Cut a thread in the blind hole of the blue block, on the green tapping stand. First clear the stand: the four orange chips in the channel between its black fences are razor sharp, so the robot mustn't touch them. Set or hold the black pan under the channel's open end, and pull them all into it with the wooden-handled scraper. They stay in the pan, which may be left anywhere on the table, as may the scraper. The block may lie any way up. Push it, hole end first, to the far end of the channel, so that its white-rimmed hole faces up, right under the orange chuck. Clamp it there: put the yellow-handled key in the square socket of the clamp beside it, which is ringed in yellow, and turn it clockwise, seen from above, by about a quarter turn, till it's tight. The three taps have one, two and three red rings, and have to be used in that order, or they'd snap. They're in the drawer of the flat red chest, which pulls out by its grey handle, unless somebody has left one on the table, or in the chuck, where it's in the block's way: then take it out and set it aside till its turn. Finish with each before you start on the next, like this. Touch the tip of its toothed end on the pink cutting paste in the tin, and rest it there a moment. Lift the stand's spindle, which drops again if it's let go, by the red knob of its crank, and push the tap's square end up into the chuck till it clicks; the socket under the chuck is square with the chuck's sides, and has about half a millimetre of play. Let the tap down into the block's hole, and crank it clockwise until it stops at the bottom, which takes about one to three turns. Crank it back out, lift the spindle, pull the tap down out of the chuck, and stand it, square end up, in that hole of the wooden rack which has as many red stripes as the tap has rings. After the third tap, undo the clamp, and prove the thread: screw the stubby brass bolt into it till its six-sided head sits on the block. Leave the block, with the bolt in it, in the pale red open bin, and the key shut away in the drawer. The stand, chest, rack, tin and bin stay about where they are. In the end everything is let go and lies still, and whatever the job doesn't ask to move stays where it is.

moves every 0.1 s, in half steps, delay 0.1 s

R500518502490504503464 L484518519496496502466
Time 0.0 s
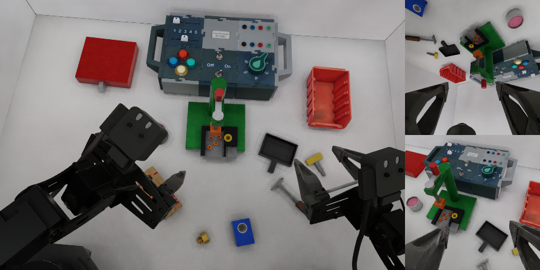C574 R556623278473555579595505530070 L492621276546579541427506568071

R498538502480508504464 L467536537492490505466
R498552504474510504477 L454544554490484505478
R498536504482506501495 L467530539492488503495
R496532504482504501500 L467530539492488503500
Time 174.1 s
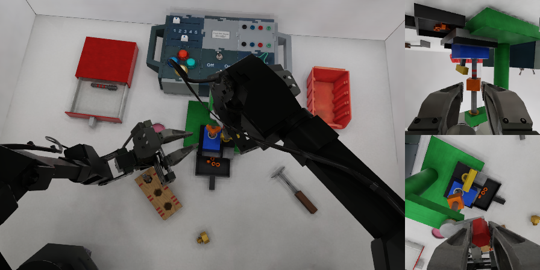C574 R523643299500600500536500407019 L504669298587528539459501591026

R547508538
R530508546496506496490
R514506551496508496490
R485508543496506494490
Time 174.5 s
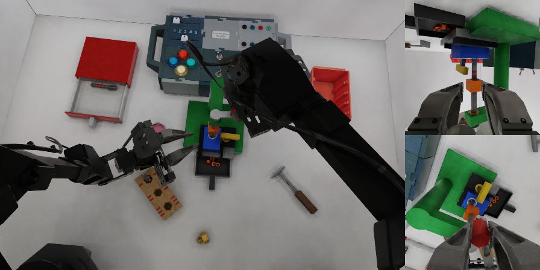C574 R525643306498600502537503407019 L504669298587528539459501591026

R457508536496504496490
R462506521
R444506507
R426506498
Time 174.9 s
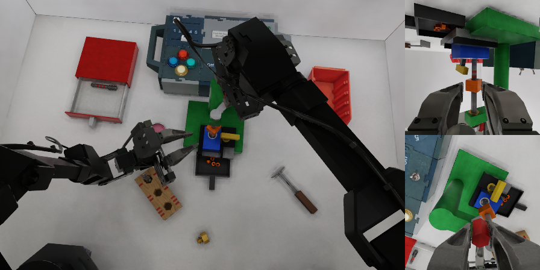C574 R521643313500600501533501406019 L504669298587528539459501591026

R421506490
R410506475
R401506466498494500490
R417506463496494500490
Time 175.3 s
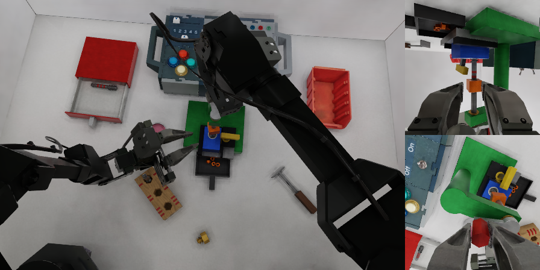C574 R512642314501600502532501405019 L504669298587528539459501591026

R432504459
R440506459
R447506444500494504490
R456504433500490504490
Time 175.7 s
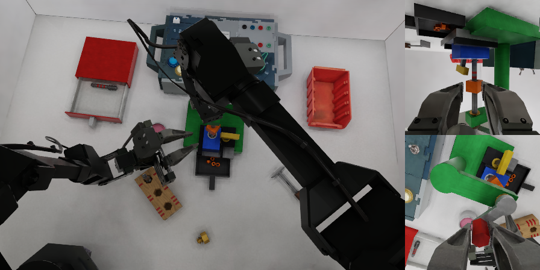C574 R506642310502600500530500405019 L504669298587528539459501591026

R484506429498490504490
R508506427498490502490
R541506442496494502490
R569506460
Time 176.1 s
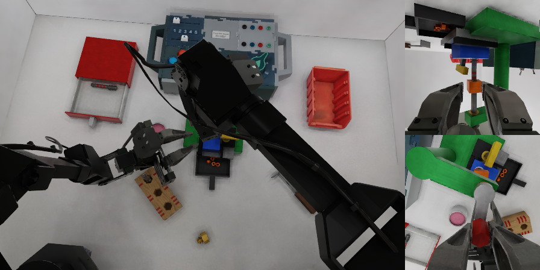C574 R506642302500600502534501406019 L504669298588528539459501591026

R568506478
R584506499
R599506514498506498490
R594506522500508498490
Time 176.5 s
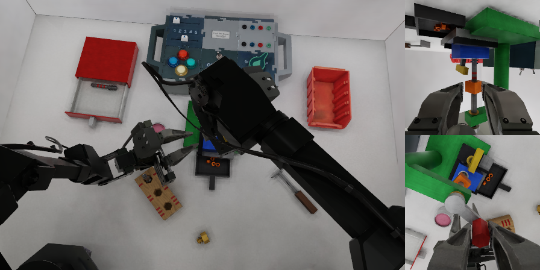C574 R513642295499600499538500408018 L504669298588528539459501591026

R597508538502510498490
R594506550504508498490
R564506549
R547506538
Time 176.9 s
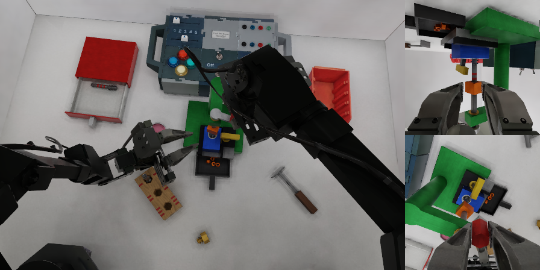C574 R525642301498600502536503407018 L504669298588528539459501591026

R530508546496506496490
R510508549496508496490
R482508544496506496490
R455506536498504496490
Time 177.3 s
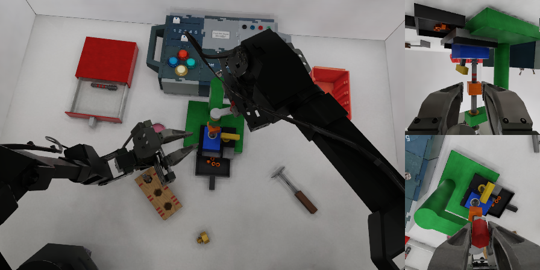C574 R525641308499600502536502407018 L504669298588528539459501591026

R458504522
R442504505
R421504496
R421504490
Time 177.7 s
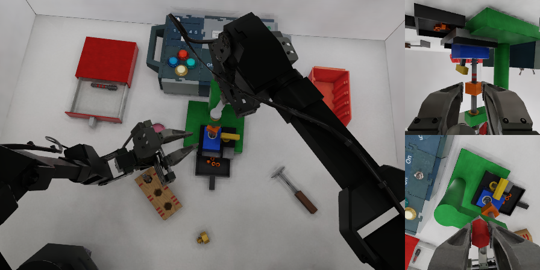C574 R519641314500600502532502405018 L504669298587528539459501591026

R410506473496494500490
R401506462496494500490
R419504463496494500490
R434506459
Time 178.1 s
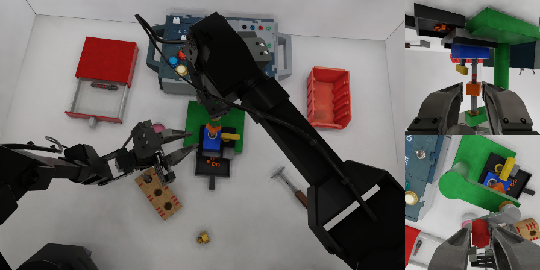C574 R508641312502600501532500405018 L504669298587528539459501591026

R440504457
R447504442498494504490
R456504429498492504490
R490506429498490504490
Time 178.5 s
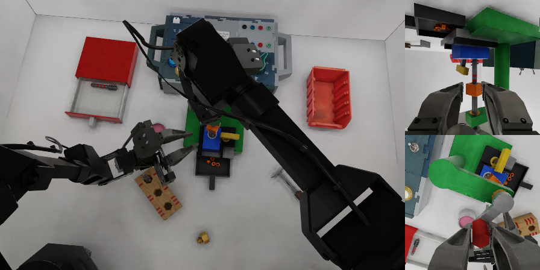C574 R506641309503600501530500405018 L504669298587528539459501591026

R512504429498490504490
R544504444496494502490
R567504462
R571504482
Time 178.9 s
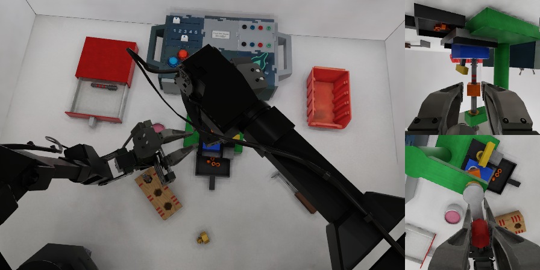C574 R507641299500600501535501406018 L504669298587528539459501591026

R587504503
R602504516
R598504524502508498490
R596504540502510498490
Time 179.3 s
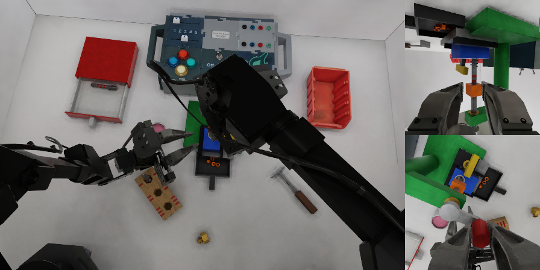C574 R518640295500600498538498407018 L504669298587528539459501591026

R588504549504508500490
R556506542
R545506538
R526506548496506496490
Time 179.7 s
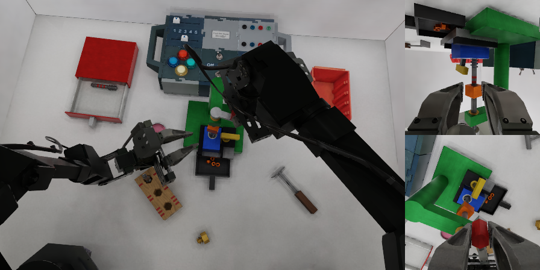C574 R525640303498600502537503407018 L504669298587528539459501591026

R508508550496508494490
R480508544496506496490
R453506536496504496490
R460504521
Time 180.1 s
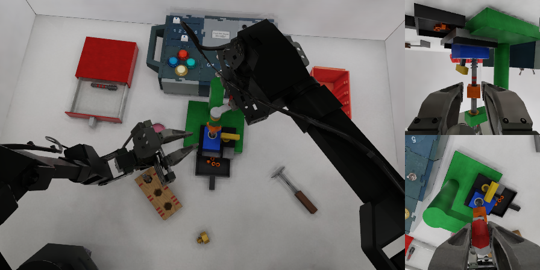C574 R523640311499600501535501406018 L504669298587528539459501591026

R453504512
R441502511
R438502503
R441504495
